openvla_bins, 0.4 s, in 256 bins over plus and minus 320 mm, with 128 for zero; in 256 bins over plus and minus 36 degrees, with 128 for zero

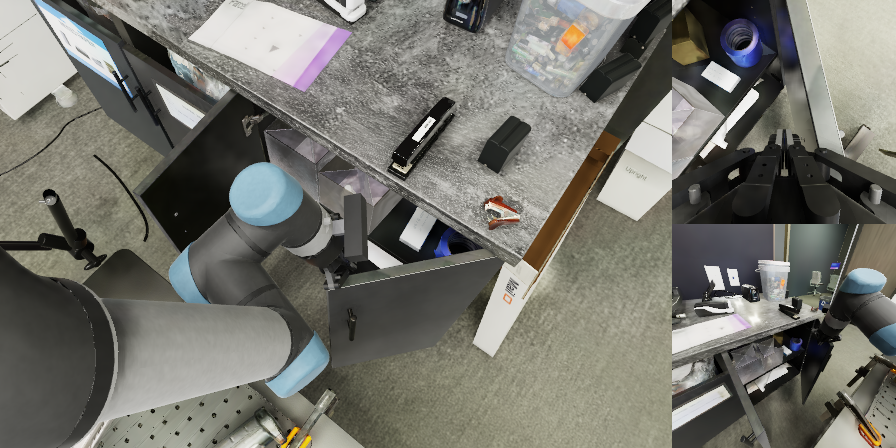R 19 66 818, 37 36 86, 1 92 -39, 1. Camera 713, 0 -43 -90

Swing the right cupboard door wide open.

130 136 124 125 130 124 0
